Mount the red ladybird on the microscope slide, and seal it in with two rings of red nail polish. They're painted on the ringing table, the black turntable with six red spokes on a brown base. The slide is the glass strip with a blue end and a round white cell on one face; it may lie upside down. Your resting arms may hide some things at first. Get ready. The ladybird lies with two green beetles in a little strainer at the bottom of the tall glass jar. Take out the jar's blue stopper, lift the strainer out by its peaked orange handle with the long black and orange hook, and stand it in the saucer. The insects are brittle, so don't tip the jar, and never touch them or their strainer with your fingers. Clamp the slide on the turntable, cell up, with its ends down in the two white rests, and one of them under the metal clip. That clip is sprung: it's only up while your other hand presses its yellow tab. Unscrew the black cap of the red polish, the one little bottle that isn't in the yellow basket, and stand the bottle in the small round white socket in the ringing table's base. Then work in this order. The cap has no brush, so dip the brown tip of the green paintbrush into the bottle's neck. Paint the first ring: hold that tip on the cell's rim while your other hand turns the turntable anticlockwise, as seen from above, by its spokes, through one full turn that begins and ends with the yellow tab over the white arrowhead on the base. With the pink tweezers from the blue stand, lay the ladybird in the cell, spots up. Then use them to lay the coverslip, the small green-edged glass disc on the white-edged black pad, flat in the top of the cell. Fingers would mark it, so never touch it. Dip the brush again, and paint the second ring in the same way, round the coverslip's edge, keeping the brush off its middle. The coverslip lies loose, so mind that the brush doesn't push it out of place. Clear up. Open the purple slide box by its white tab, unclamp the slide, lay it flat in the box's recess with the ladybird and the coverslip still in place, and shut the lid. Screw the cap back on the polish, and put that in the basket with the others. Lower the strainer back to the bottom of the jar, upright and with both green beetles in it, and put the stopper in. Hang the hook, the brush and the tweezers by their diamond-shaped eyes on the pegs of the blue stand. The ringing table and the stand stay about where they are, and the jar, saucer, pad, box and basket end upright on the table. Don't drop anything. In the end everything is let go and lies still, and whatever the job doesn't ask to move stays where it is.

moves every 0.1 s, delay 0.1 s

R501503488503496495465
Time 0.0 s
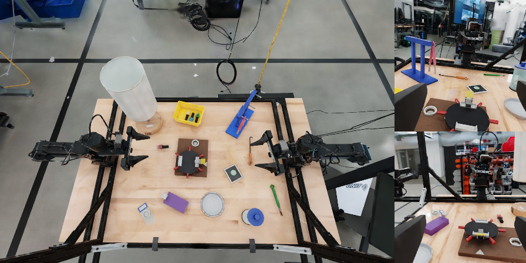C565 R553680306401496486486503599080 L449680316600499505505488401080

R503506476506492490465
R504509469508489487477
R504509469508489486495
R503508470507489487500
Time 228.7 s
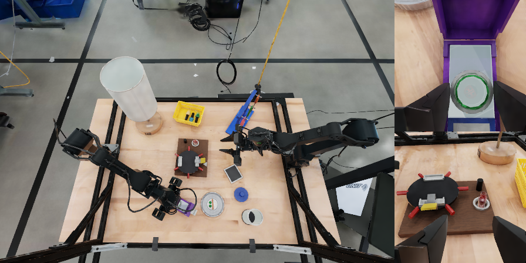C565 R524701324411544511511499599039 L476729264548584476456499410040

L499501500501500500513
hold
hold
hold
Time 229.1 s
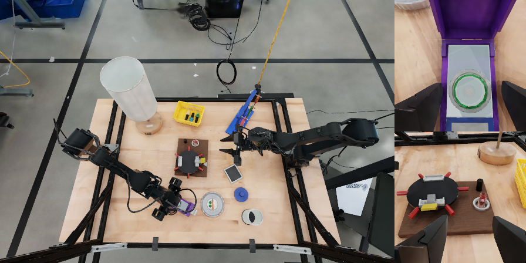C565 R524701324411544511511499599039 L475729264548584476456500410052

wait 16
L499492500
L499484501
L492476505
L485471508
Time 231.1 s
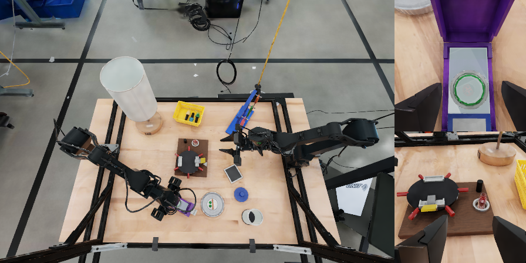C565 R524701324411543511511499599039 L474724264548584476456500410052

L495465503501500503500
L509461496502500506500
L517462492502500506500
L516470492503500505500
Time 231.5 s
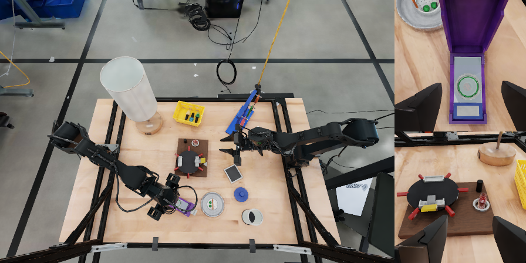C565 R524701324411543511511499599039 L476709264543587478456499410052

L516473492503500505500
L517473493502499505500
L523479489502499503460
L529487486501500502460
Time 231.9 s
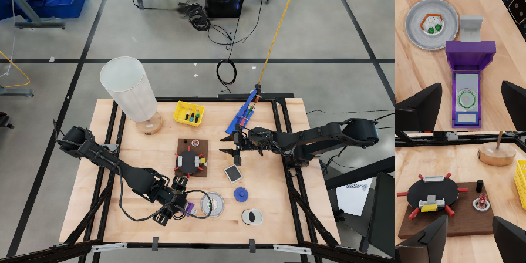C565 R524701324411543511511499599039 L484699261538591481456500410041

L520494489500500501460
L521498490500500501479
L528500486500500500495
L523500489
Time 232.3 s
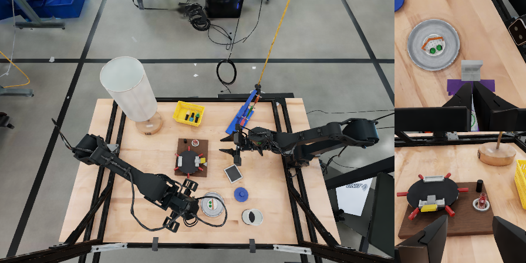C565 R524701324411543511511499599039 L494698255537591482457500410000

L523500489
L528500486
L522500489
L515508493
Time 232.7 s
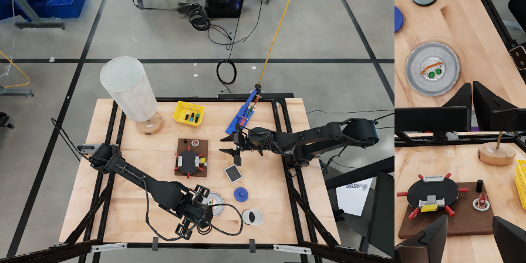C565 R524701324411543511511499599039 L503699251537591482457500410000

L513515493
L504516498
L494512503
L484502508
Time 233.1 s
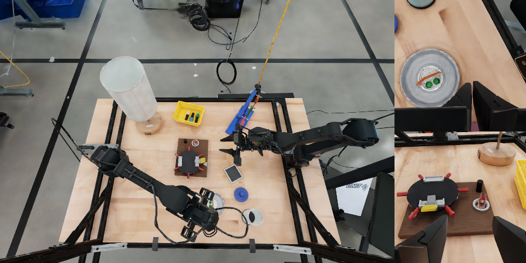C565 R524701324411543511511499599039 L505704250537591482457500410000

L480493509
L478490510
L477493511
L477496512
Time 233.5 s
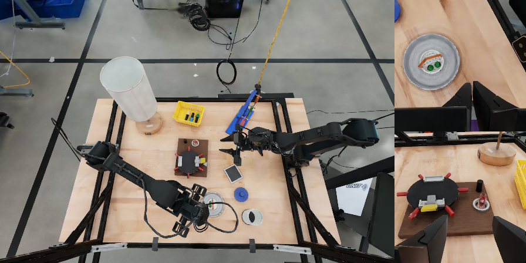C565 R524701324411543511511499599039 L497701254537591482456500410000

L476497512
L476501511
L476503512
L476505512
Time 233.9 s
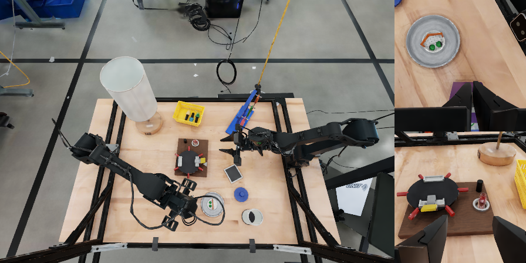C565 R524701324411543511511499599039 L487700259537591482456500410000

L476506512
L477509511
L478511510
L479513510
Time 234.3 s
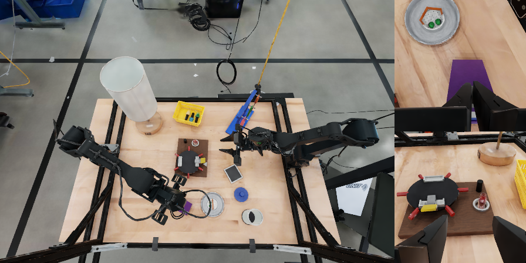C565 R524701324411543511511499599039 L477704264537591482456500410000

L480515510
L483514509
L485514507500500501500
L489512505
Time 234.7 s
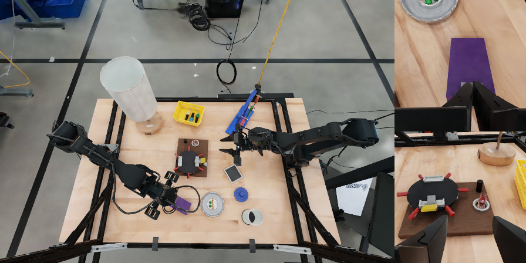C565 R524701324411543511511499599039 L470708267537591482456500410000

L492510504
L493509504
L493509503
L493510503
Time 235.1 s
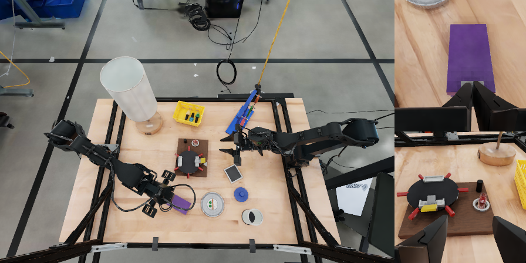C565 R524701324411543511511499599039 L467712269537591482456500410000

L494511503
L495511503
L495511503
L496507502
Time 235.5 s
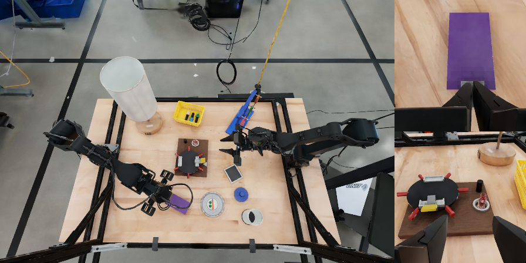C565 R524701324411543511511499599039 L465717270537591482456500410000

L497506501
L498506500
L497507501
L499504501
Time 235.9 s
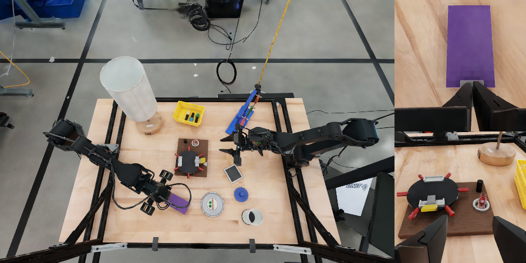C565 R524701324411543511511499599039 L464719270537591482456500410000

L499504501
L499505500
L498506500
L498505500
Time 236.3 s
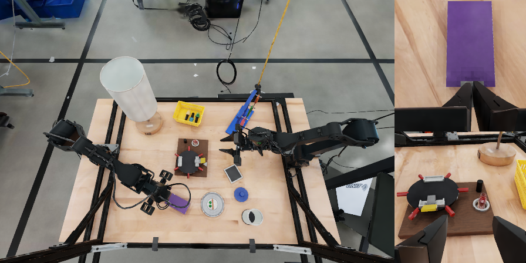C565 R524701324411543511511499599039 L464720271537591482456500410000

L499505501
L499503501
hold
hold
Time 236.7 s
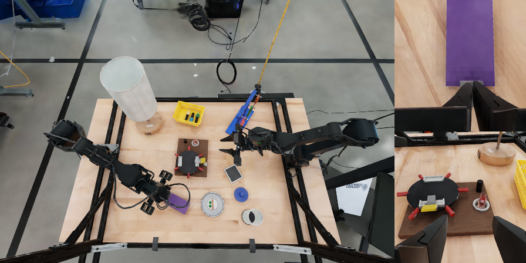C565 R524701324411543511511499599039 L463721271537591482456500410000

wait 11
L501486501500499500532
L500472503500499501532
L504470514500494503524
L508477526500490504506
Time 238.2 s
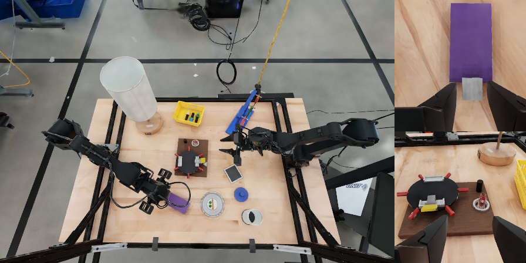C565 R524701324411543511511499599039 L464714273535592483459499409030

L509482530500489504500
L509485530499489505500
L509487532499488506500
L509489532500488505500
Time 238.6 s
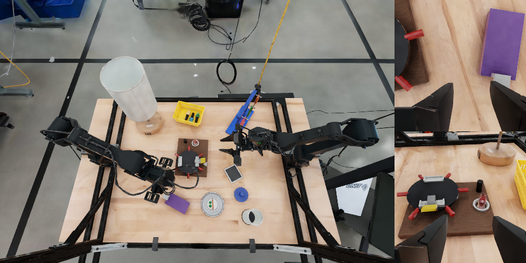C565 R524701324411543511511499599039 L467708286530595489475496403031

L509492532500488505500
L510494533500487506500
L508495529500489505500
L508497528499490505500
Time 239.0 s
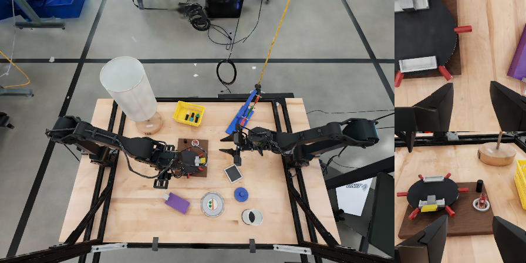C565 R524701324411543511511499599039 L470706298524597494492496400031

L510498530499489505500
L510501534500487506500
L510503535500487506500
L509503532500488505500
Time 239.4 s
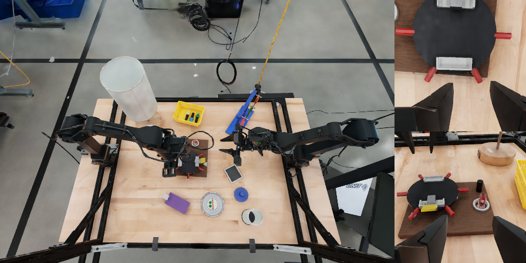C565 R524701324411543511511499599039 L474707311516599496509495401031

L509506531500488505500
L510508532500488505500
L510509532500488505500
L509511530500488505500
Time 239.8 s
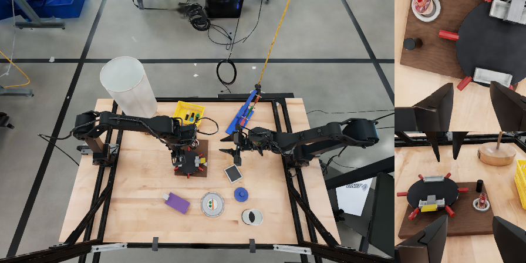C565 R524701324411543511511499599039 L478710324509600498526496403031

L508511528500489505500
L508510524500491504500
L506508520500493503500
L504505512500496501500
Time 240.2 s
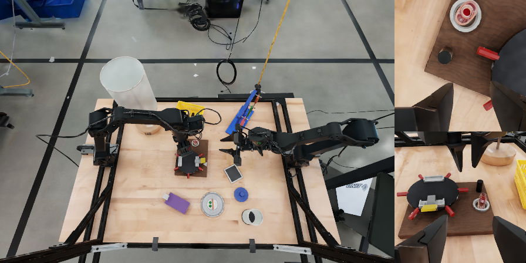C565 R524701324411543511511499599039 L480715333503600499538498408031

L503504510500497501500
L504504509500497501500
L504505509500496501500
L503503508501497501500
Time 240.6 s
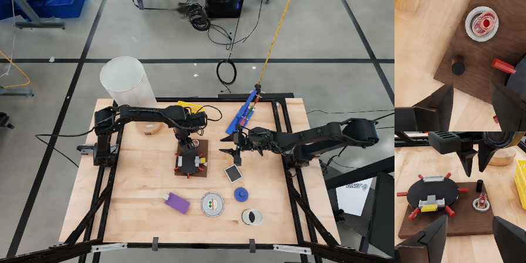C565 R524701324411543511511499599039 L481717337501600499543499410031

L503502506500498501500
L503502505
L502502505500498500500
L502501504
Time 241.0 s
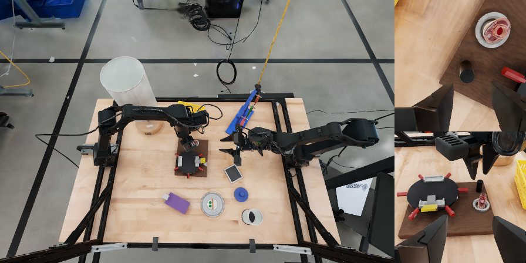C565 R524701324411543511511499599039 L481718339499600499545500411031

L503501505500498500500
L503501504
L502500502
hold
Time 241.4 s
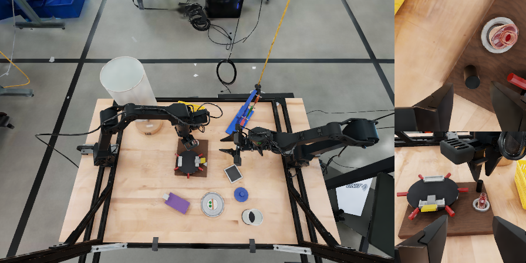C565 R524701324411543511511499599039 L482719340499600499546500411031

L502498500
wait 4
L500505500
L500508499
L499510499
L500506500
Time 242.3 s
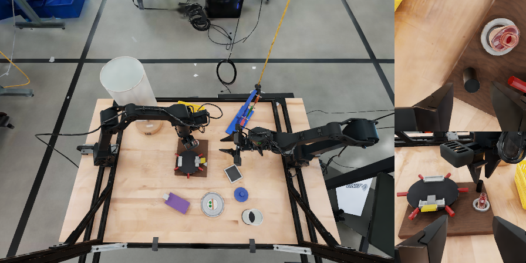C565 R524701324411543511511499599039 L482721340500600499546500411031

L500506500
L500506499
L500506499
L499505499
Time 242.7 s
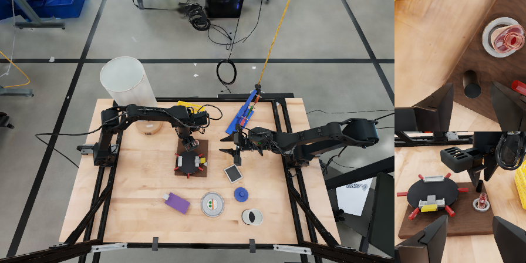C565 R524701324411543511511499599039 L482723340500600499546500411031

L499506499
L500505499
L500503500501500501475
L499501500500500501475
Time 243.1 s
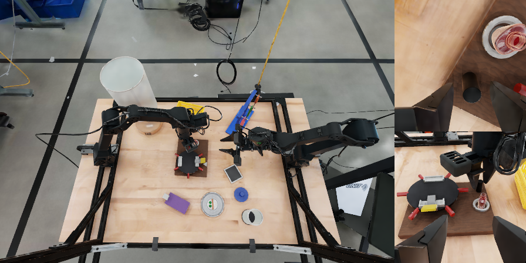C565 R524701324411543511511499599039 L482725340499600499546500411022

L499500500500500500485
L500501501500500500493
L500501500500500500493
L500500500500500500493
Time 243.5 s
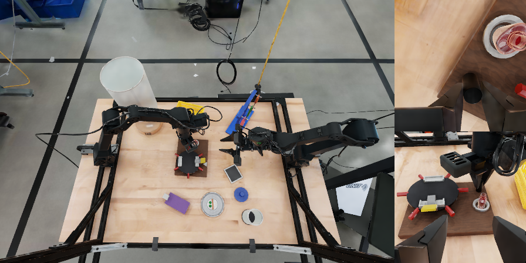C565 R524701324411543511511499599039 L482725340499600500547500411014

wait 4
L499494500500493500490
L499488500500486500490
L500483500499482500490
L501481500499481499490
L500481500499481499490
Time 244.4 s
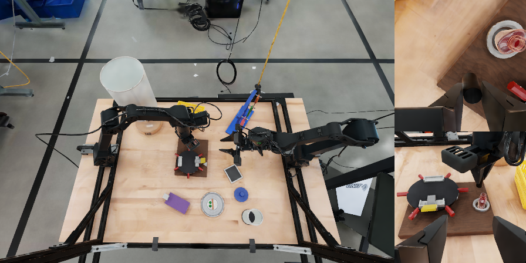C565 R524701324411543511511499599039 L482719340499600499565500424014

L499482500500481500490
L502485500500480500490
L506487499499480499490
L511493499499481499490
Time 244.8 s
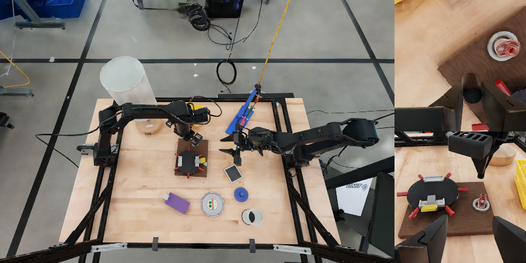C565 R524701324411543511511499599039 L483713340499600499583500444014

L514498499499481500490
L515500498499481500490
L515500499500481499490
L509500499500488500490
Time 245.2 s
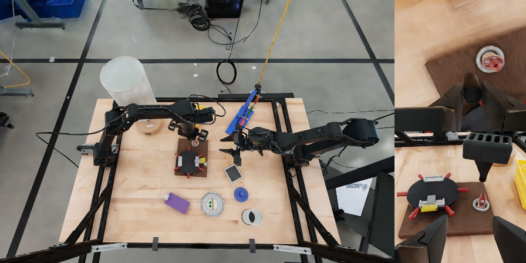C565 R524701324411543511511499599039 L489713339500600499595500468014

L508500500500490500490
L509500499499490500490
L509500499499489500490
L506500499500492500490
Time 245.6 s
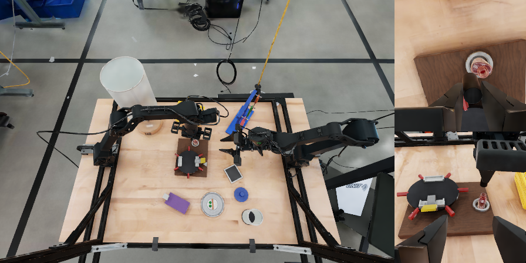C565 R524701324411543511511499599039 L492713339499600499598500482014

L505500500500494499490
L506500499500494499490
L506500499500494500490
L505500500500494500490
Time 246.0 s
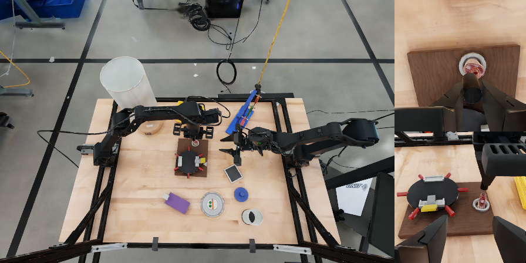C565 R524701324411543511511499599039 L494713338500600499600500490014

L505500500500494500490
L503500500500496500490
hold
hold
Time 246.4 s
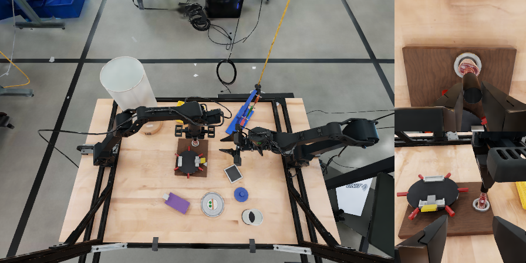C565 R524701324411543511511499599039 L495713338500600499600500496014

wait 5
L500504500
L500508500
L500506501
L500506500
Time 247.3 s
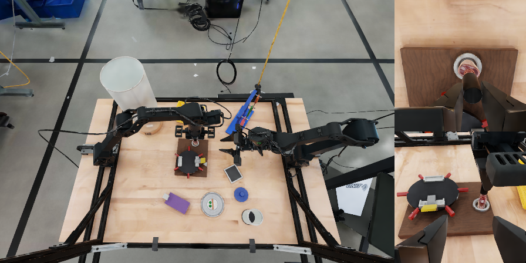C565 R524701324411543511511499599039 L495715338500600499600500496014

L500506500
L500504500
L500503500
L499505500
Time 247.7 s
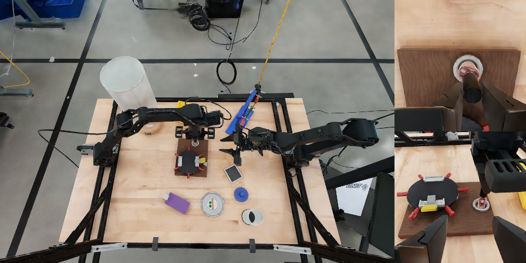C565 R524701324411543511511499599039 L495717338500600499600500496014

L500504500
L500505500
L500504500
L500505500
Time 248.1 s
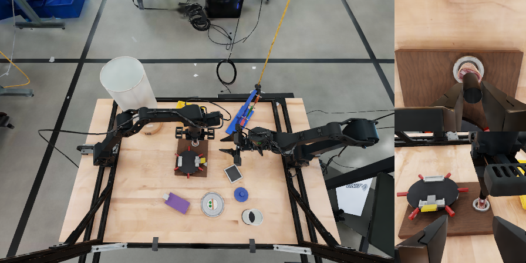C565 R524701324411543511511499599039 L495718338500600499600500496014

L500503500
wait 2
L499502500
L499502500
L499502500
L499502500
L499502500
L499502500500522501490
L500501500501545501490
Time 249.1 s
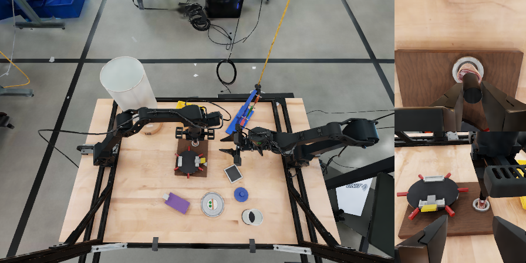C565 R524701324411543511511499599039 L495718338500600499599500488014

L500501500502557501490
L499501500502556501490
L500501499502556501490
L500501499502556501490
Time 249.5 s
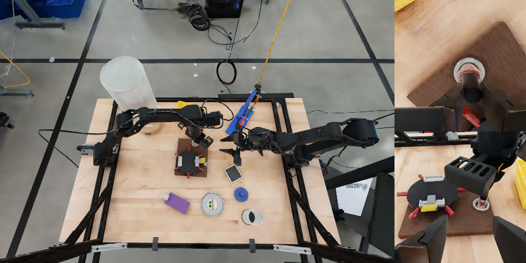C565 R524701324411543511511499599039 L495718338499600499560500420014

L500502500502556501490
L499502500502556501490
L500501500501534501490
L499502500501511501490
